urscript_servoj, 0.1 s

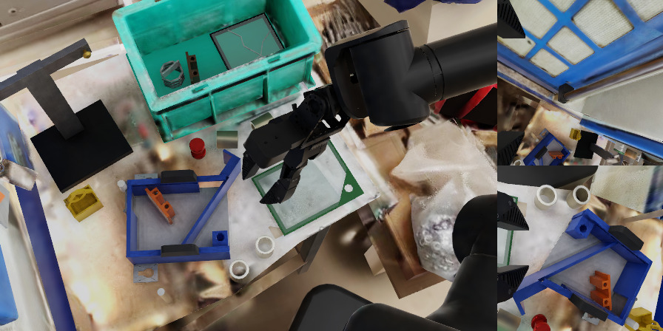R joints -125 -106 141 -143 -41 51 32, 312 -273 76, 22 38 -90, 89 -45 3, 46. L joints 136 39 -171 -117 -164 69 47, 265 227 540, 56 -11 -82, -18 -98 1, 108. Camera 178 19 1032, 16 -31 -94, -88 -47 0
servoj([-2.1745, -1.8475, 2.4549, -2.4981, -0.7101, 0.8920, 0.5638]) # right
rq_move(147) # right
servoj([2.3657, 0.6755, -2.9780, -2.0503, -2.8641, 1.2031, 0.8125]) # left
rq_move(0) # left

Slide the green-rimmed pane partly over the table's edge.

servoj([-2.1928, -1.8704, 2.4987, -2.4815, -0.7526, 0.8836, 0.4998]) # right
rq_move(145) # right
